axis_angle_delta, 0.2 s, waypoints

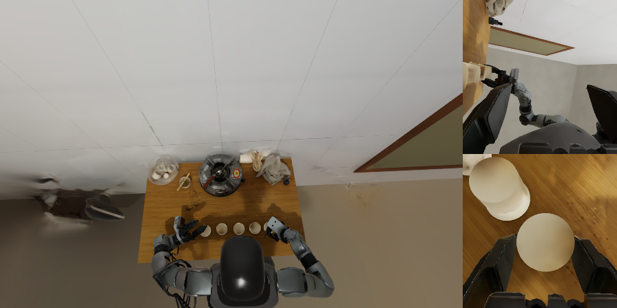R 201 -146 26, 36 46 -81, 77 -64 -1, 50. L 202 174 143, 48 -84 23, 11 32 94, 81. Camera 63 34 1166, 42 0 -91, -1 -100 -1

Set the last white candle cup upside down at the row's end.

right position: 0.3 -0.5 0.0; rotation: -0.09 -0.79 -0.61 0.9; gripper: 2.7
left rotation: -0.25 -0.64 -0.73 0.9; gripper: 8.2
